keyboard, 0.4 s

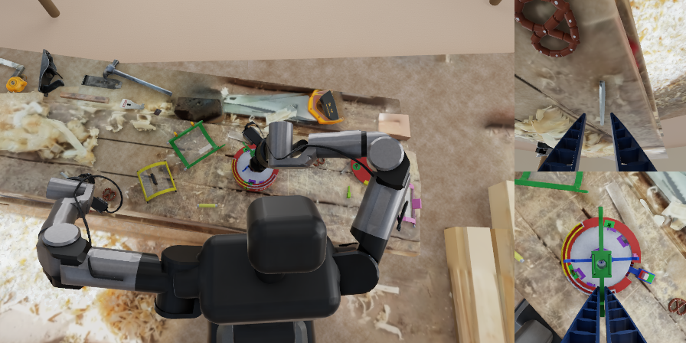R 25 1097 384, -17 96 20, 73 -1 68, 5. L -653 1217 323, -37 89 27, -58 1 -82, 29. Camera 1271, 1 95 30, 100 -1 0

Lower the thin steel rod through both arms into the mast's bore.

R> x5 L> a8 f13 w4 i1 j1
